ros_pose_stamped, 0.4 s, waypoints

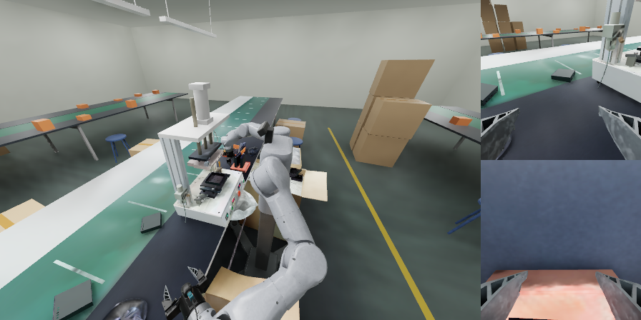R 420 -500 29, -15 -5 -99, -2 -100 5, 67. L 251 511 192, 85 -46 -26, -48 -88 -1, 83. Camera -40 693 857, 26 -81 -52, -95 -30 0
right_pose: {position: {x: 0.4199, y: -0.5003, z: 0.0290}, orientation: {x: 0.997, y: -0.014, z: -0.074, w: 0.025}}
right_gripper: {position: 0.0671}
left_pose: {position: {x: 0.2509, y: 0.5114, z: 0.1921}, orientation: {x: 0.769, y: -0.199, z: 0.590, w: 0.144}}
left_gripper: {position: 0.0826}

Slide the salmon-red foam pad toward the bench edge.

right_pose: {position: {x: 0.4001, y: -0.4999, z: 0.0287}, orientation: {x: 0.996, y: -0.013, z: -0.088, w: 0.025}}
right_gripper: {position: 0.0658}
